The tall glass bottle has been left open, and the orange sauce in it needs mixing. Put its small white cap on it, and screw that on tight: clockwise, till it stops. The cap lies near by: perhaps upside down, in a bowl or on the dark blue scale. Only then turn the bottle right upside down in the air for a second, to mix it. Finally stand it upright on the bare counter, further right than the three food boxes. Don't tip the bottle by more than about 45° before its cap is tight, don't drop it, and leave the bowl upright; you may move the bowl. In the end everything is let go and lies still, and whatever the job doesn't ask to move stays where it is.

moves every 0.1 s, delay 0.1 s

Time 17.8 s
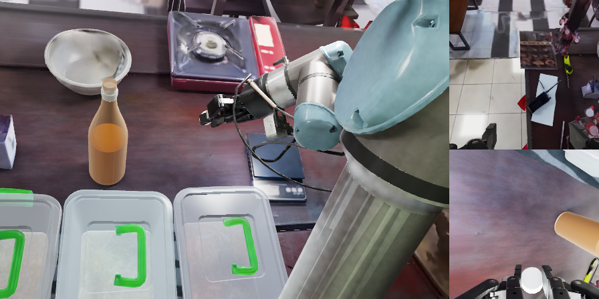C552 R530679404441580512421447470028 L347589326493589546599500514088

R466446483453546505490
R466446484453546505490
R465445484453546505490
R465445484453546505490
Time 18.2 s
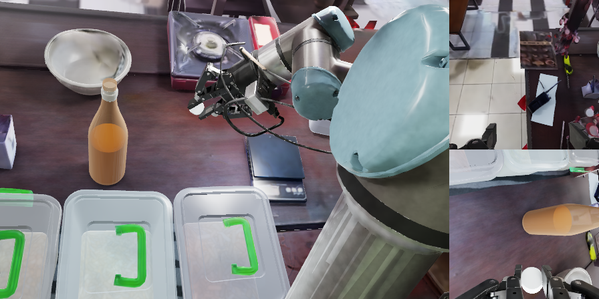C552 R522667400441581502422443524028 L347589326493589546599500514088

R465445484453546506490
R464445484453546506490
R464446484454546506490
R459452485458542505490
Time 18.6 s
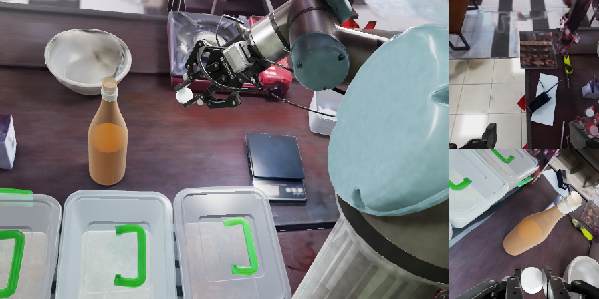C552 R514654395437578494443460571028 L347589326493589546599500514088

R455457486462537504490
R451466489467531504490
R448473491472527503490
R454481493480519502490
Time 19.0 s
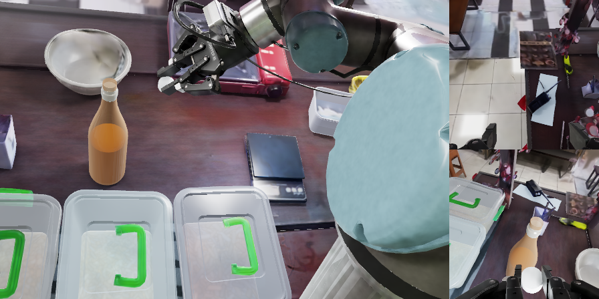C552 R502643391432572490474489596028 L347589326493589546599500514088

R461487495487512502490
R473492497493507501490
R483495499497503501490
R491497500
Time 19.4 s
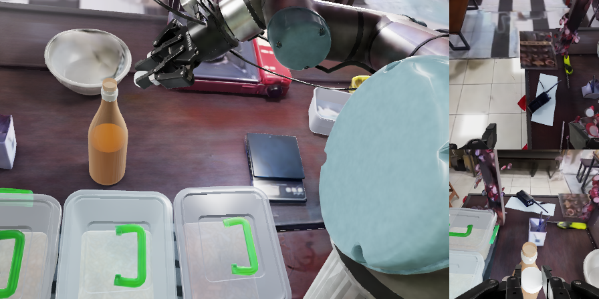C552 R493641390430571489484500599028 L347589326493589546599500514088

R495498501
R498498501
R499498501
R500498501
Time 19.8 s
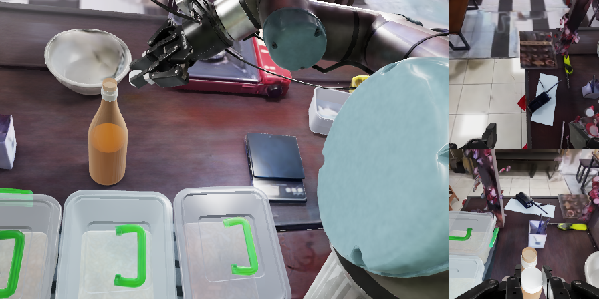C552 R492640390430570489484500599028 L347589326493589546599500514088

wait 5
R490500498
R480501496
R470502495
R463503493
R468504494
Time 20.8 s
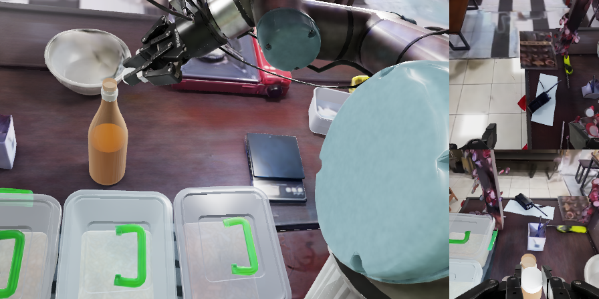C552 R487640389430570489484499599028 L347589326493589546599500514088

R474505495
R483504496
R489504498
R494506498
